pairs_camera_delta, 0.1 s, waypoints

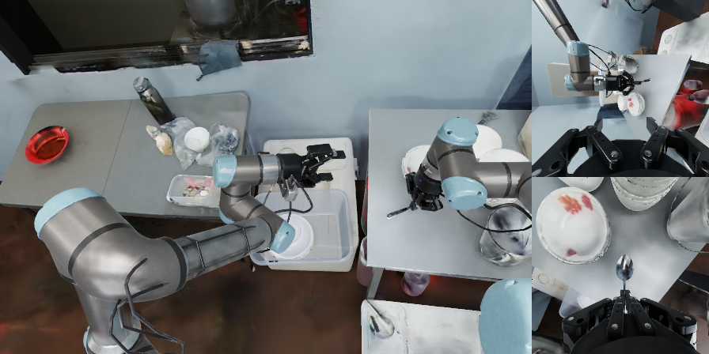R 423 81 1037, 2 58 81, 39 74 -54, 5. L 189 -29 953, 96 -5 28, -20 60 78, 88. Camera 1072, -16 -54 -83

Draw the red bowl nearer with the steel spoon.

R: position x=-95 y=-90 z=-35 rotation rx=-4.9 ry=-9.8 rz=+17.6 grip=-5 | L: position x=-1 y=+0 z=+0
